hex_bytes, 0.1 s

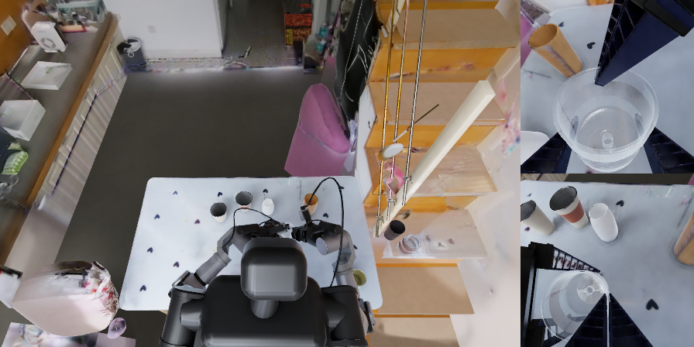R 128 1272 527, -47 69 55, 87 27 41, 4. L 90 1312 521, 71 61 35, 27 22 -93, 72. Camera 1427, -2 84 54, 100 2 0

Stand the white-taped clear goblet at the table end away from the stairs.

800800800800800800B167FB801800800800800B37
